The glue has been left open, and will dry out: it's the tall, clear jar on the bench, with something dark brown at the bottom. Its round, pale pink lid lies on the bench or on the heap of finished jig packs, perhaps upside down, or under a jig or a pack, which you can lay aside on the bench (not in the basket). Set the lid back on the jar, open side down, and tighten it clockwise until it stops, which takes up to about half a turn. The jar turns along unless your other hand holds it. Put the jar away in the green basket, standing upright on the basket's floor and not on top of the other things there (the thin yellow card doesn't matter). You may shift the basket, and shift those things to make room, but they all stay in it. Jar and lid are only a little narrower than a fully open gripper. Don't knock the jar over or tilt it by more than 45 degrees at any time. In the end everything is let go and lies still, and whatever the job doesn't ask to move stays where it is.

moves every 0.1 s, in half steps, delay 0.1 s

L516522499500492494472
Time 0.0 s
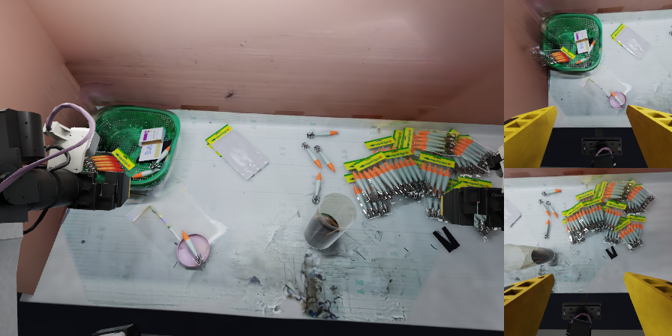C560 R601626303503589546600499496094 L425623315502587550600503492094

L530544496497484488472
L544562493499474484485
L548558497503468482500
L540544503509466483500
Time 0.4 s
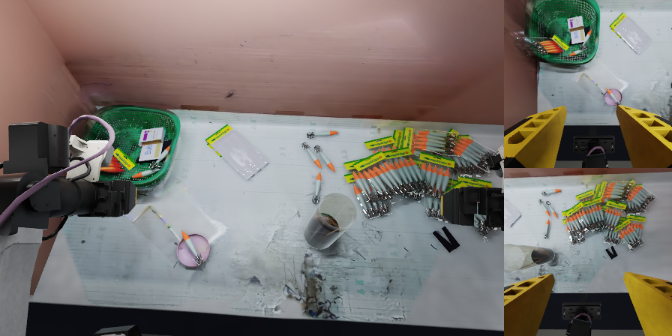C560 R601626303503589546600499496094 L431633312504589544600497497067

L537542508511464481500
L539548507511462481500
L537546508509464481500
L539546507509464481500
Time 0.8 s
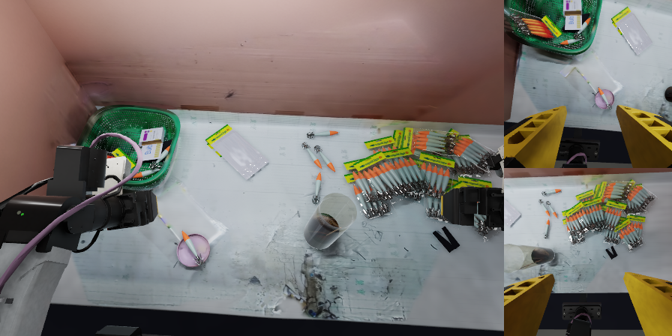C560 R601626303503589546600499496094 L438643310505590544599489510067

L539548507511462481500
L538546505511464481500
L540548503509462481500
L540548505509462479500
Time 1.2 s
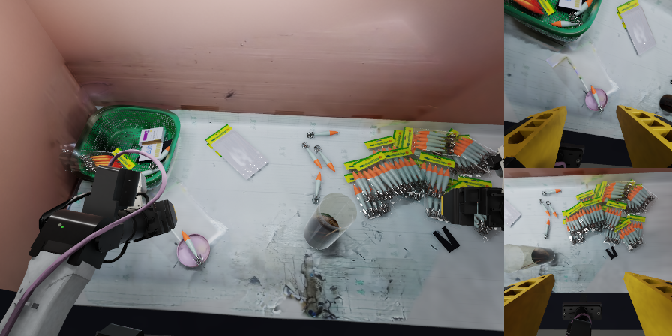C560 R601626303503589546600499496094 L445654308506590543595482524067

L538546505509464481500
L536550504507464483500
L536552506505462484500
L536554504505464486500
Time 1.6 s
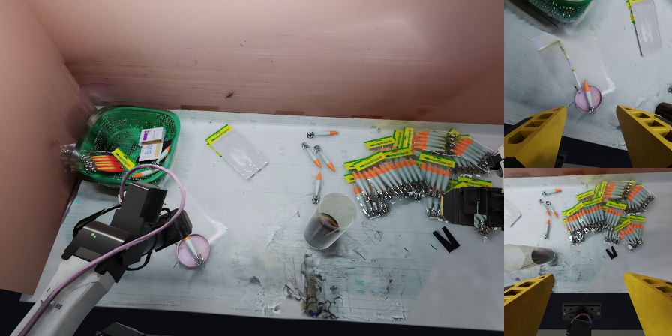C560 R601626303503589546600499496094 L452665306507590542590475537067

L526556506499468492500
L519552509496474496500
L511544511494478500500
L507538510494484502500
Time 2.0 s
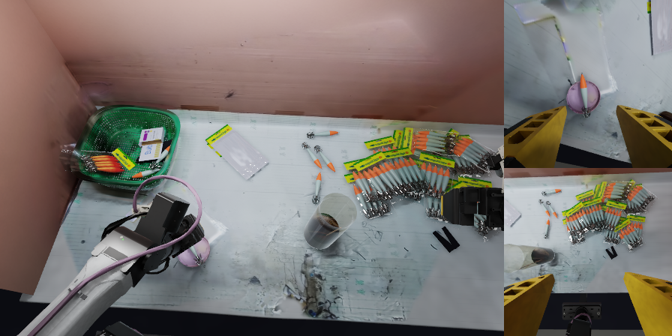C560 R601626303503589546600499496094 L456675305506592539584474548067

L504530506494488502500
L502524504496490504500
L500520502496492504500
L498520500496494506500
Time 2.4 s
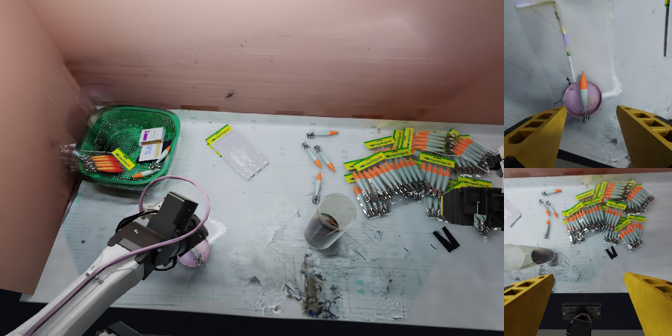C560 R601626303503589546600499496094 L458679306504593536581477553067

L494520500494496506500
L494522498493498509500
L494522498493498509500
L494516498495498508500
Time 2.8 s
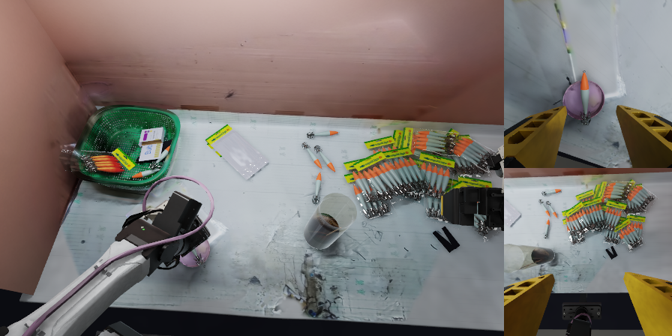C560 R601626303503589546600499496094 L458683305502595532581480555067

L494508500498498506500
L496502500
L496500502
L496502500
L494502500
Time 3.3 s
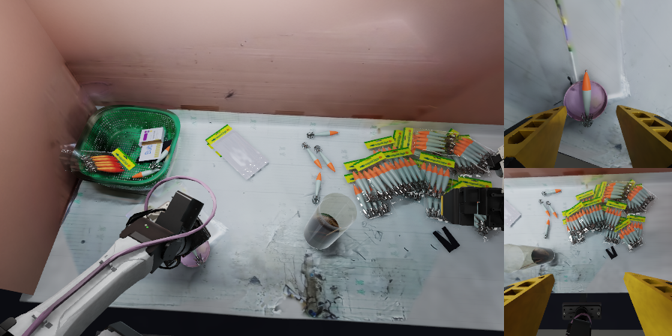C560 R601626303503589546600499496094 L457684305500595530581482555067

L496502500
hold
hold
hold
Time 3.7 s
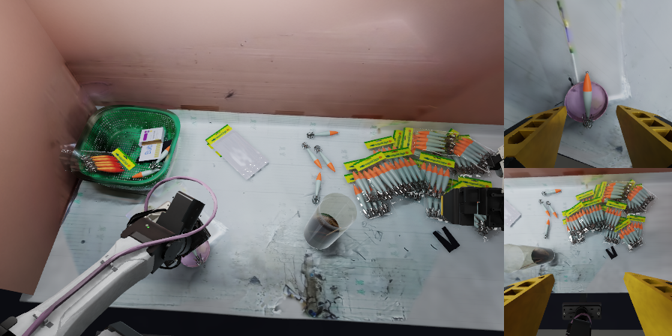C560 R601626303503589546600499496094 L457684305499595531581483556067

hold
hold
L502510500492502503476
L502520502486502505476
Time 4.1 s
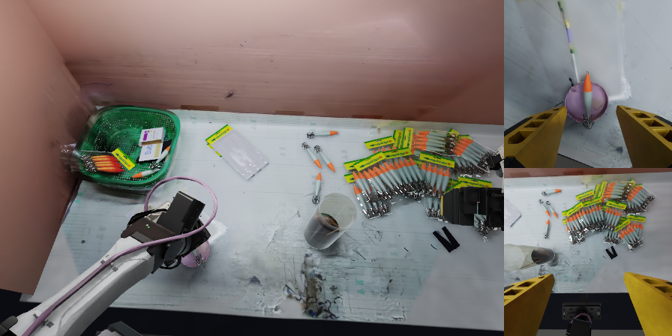C560 R601626303503589546600499496094 L457684305498595531581483556062

L504526502482502507487
L506520506484502507500
L506514506486502505500
L504510504488502503500
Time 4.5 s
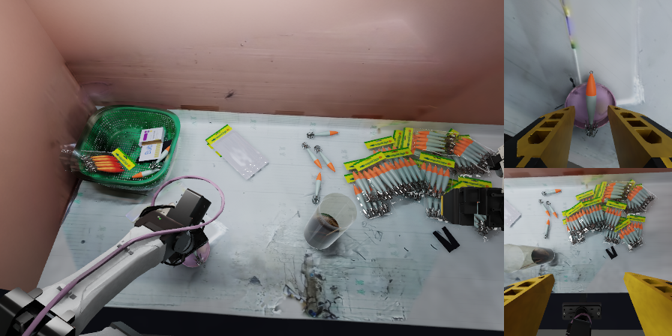C560 R601626303503589546600499496094 L457690306494597522582492557044

L504508502490502503500
L504508500492502503500
L504508500490502503500
L502510500490502503500
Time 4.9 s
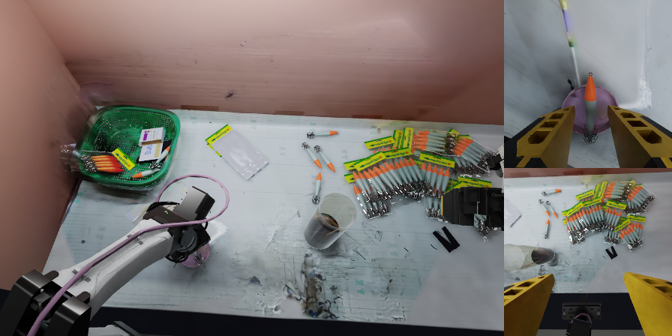C560 R601626303503589546600499496094 L457693306491598518582497557044

L504506500492502501500
hold
L504494500
L504494502498502498463
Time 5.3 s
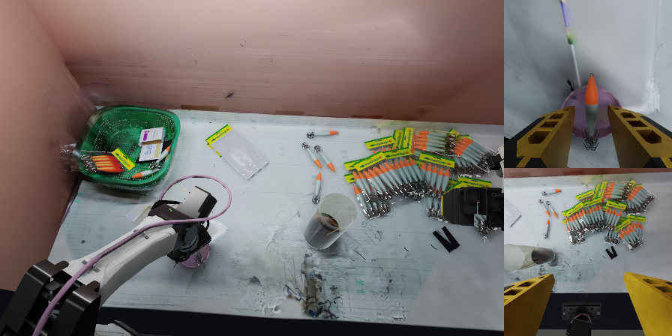C560 R601626303503589546600499496094 L457695306490598515582499557044

L504494502498502498463
L504496500498502498482
L502498498498502498492
L500500496496502500492
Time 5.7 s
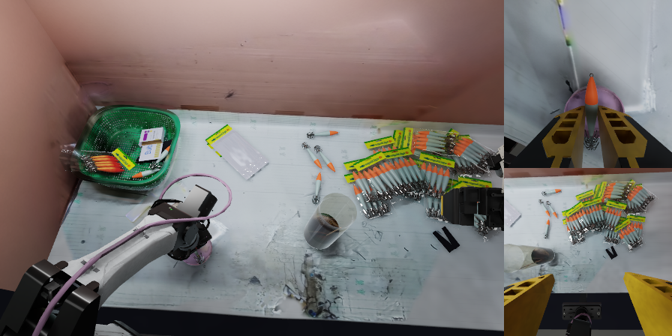C560 R601626303503589546600499496094 L458694306491598516582499557016

L500500498498502500492
hold
hold
hold
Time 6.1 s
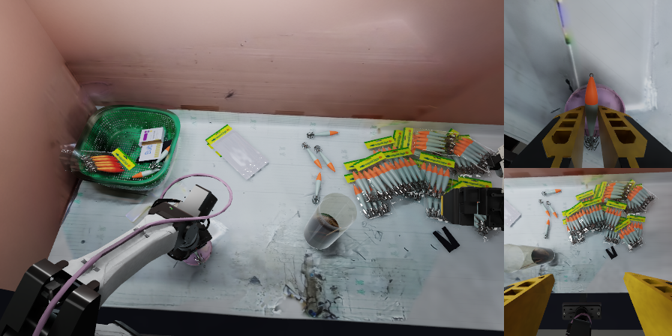C560 R601626303503589546600499496094 L458694306491599514583500556016

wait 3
L500478502508500495490
L502458504517500491490
L496438502525498486490
L490430499531496484490
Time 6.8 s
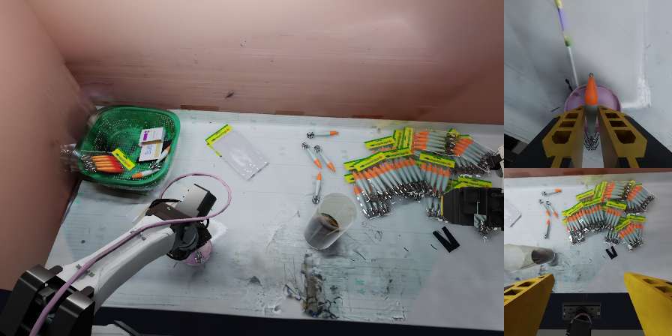C560 R601626303503589546600499496094 L458691307493598519583495556016

L462446495527484486490
L435462492521474491490
L413482490516464493490
L409492488514462495490
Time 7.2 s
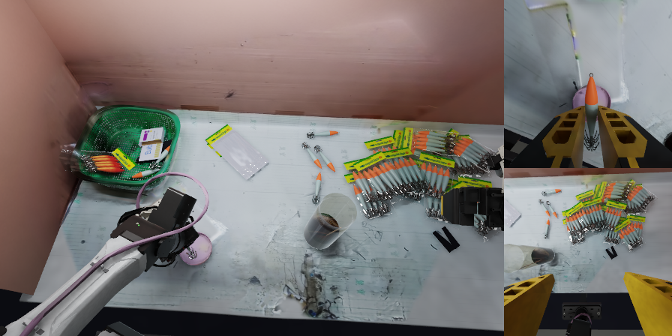C560 R601626303503589546600499496094 L452681306498594533577480560015

L429500489510468497490
L431502485510468497490
L427504483512464497490
L435504484512468497490
